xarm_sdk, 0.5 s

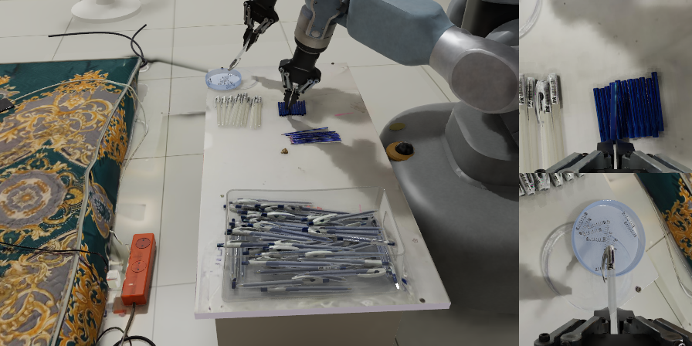R 510 -273 68, 38 0 -92, 85 -40 35, 8. L 396 -56 25, 24 -15 -96, -96 7 -26, 4. Camera 384 906 609, 6 -77 -63, -100 -7 -1
right.set_servo_cartesian([510.4, -272.9, 68.2, 159.1, -8.7, 68.3])
right.set_gripper_position(64)
left.set_servo_cartesian([396.3, -56.2, 24.5, -164.9, -7.6, -96.2])
left.set_gripper_position(35)

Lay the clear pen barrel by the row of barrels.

right.set_servo_cartesian([510.7, -272.9, 68.9, 159.0, -8.8, 68.3])
right.set_gripper_position(16)
left.set_servo_cartesian([394.9, -56.4, 18.1, -165.0, -7.7, -96.2])
left.set_gripper_position(145)
